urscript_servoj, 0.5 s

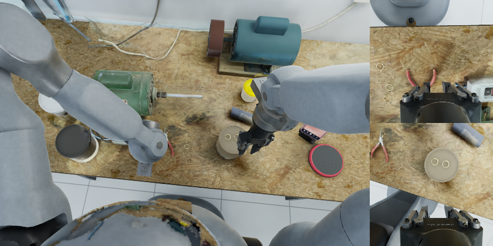R joints -92 -88 36 125 160 -42 -12, 266 -188 215, -21 5 -98, 29 -95 -11, 35. L joints 139 72 -66 -129 10 22 48, 294 111 45, 20 7 -98, 2 100 7, 26. Camera 78 -23 941, 34 3 -94, 10 -99 0
servoj([-1.6017, -1.5383, 0.6224, 2.1773, 2.7911, -0.7246, -0.2132]) # right
rq_move(168) # right
servoj([2.4261, 1.2543, -1.1537, -2.2428, 0.1820, 0.3839, 0.8359]) # left
rq_move(189) # left

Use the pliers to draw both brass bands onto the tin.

rq_move(165) # right
servoj([2.2764, 1.1861, -1.2140, -2.2927, 0.1077, 0.2727, 0.8836]) # left
rq_move(187) # left
